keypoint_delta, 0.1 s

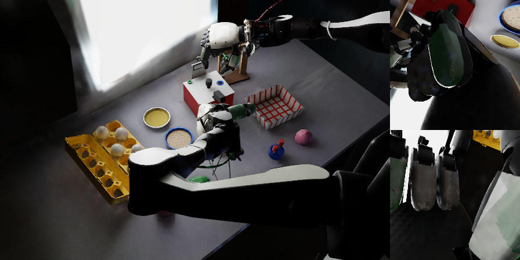R 62 810 902, -34 80 -49, 94 26 -22, 40, tips 36 103 79, 40 38 84, 23 72 13, 39 70 1, 56 70 -11. L 124 802 720, 67 1 75, -62 56 55, 84, tips 19 -128 78, 18 -18 83, 15 -74 14, 32 -74 2, 48 -75 -9. Camera 959, 0 78 63, 100 0 0

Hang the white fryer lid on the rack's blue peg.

R500506497488490497499493488t500499500i500500500 L472486490518513485515551476t500501500i500499500
